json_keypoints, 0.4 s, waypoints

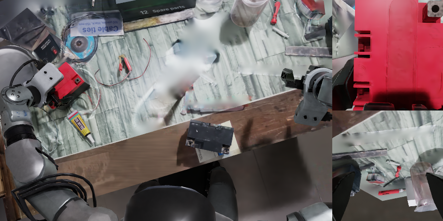R 337 -268 173, 37 -2 -93, 17 98 4, 81. L 323 331 53, 40 -35 -85, -71 -70 -5, 69. Camera 159 1 864, 13 6 -99, 4 -100 -5
{"right": {"points": [292.4, -265.5, 284.1, 328.7, -318.2, 170.6, 346.2, -218.6, 175.1]}, "left": {"points": [275.6, 373.4, 155.0, 291.6, 300.3, 51.2, 355.2, 362.5, 55.5]}}

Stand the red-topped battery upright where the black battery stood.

{"right": {"points": [291.8, -264.2, 283.9, 327.4, -317.3, 170.4, 346.0, -217.7, 175.0]}, "left": {"points": [277.5, 371.8, 151.3, 290.3, 295.8, 46.6, 360.8, 366.7, 51.6]}}
